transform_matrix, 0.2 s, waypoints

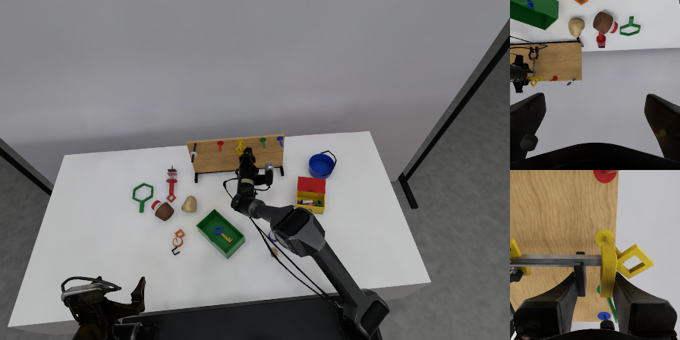R 565 -42 174, 98 -12 -13, 13 -3 99, 35. L 110 295 303, 86 -8 -50, 9 100 1, 99. Camera -89 -33 1042, 56 -3 -83, -8 -100 -2
right matrix: 0.120 0.131 0.984 0.565 0.993 -0.028 -0.118 -0.042 0.012 0.991 -0.133 0.174; gripper: 0.035
left matrix: -0.500 0.095 0.861 0.110 0.053 0.995 -0.079 0.295 -0.864 0.006 -0.503 0.303; gripper: 0.099

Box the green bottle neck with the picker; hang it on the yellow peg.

right matrix: 0.097 0.188 0.977 0.566 0.995 -0.005 -0.098 -0.042 -0.013 0.982 -0.188 0.150; gripper: 0.032
left matrix: -0.499 0.095 0.861 0.110 0.053 0.996 -0.079 0.295 -0.865 0.006 -0.502 0.303
